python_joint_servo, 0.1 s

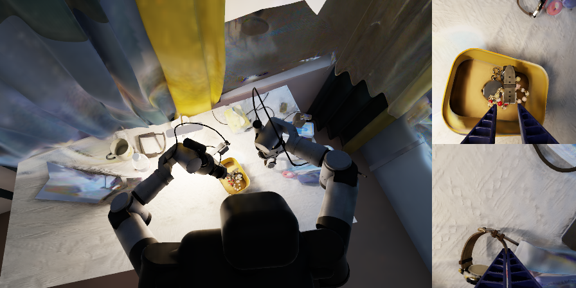R joints -73 -44 74 -76 -70 81 -56, 423 -230 55, 6 -19 -98, 29 -93 20, 4. L joints -48 39 -45 -92 78 66 90, 357 -8 90, -1 -60 -80, -72 -55 43, 27. Camera 26 57 1308, 36 -2 -93, -9 -100 -1
right.servo_j([-1.273, -0.776, 1.297, -1.321, -1.215, 1.418, -0.974])
right.gripper.move(0.004)
left.servo_j([-0.834, 0.673, -0.786, -1.611, 1.354, 1.155, 1.566])
left.gripper.move(0.027)

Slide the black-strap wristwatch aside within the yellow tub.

right.gripper.move(0.000)
left.servo_j([-0.835, 0.668, -0.790, -1.611, 1.352, 1.153, 1.563])
left.gripper.move(0.028)
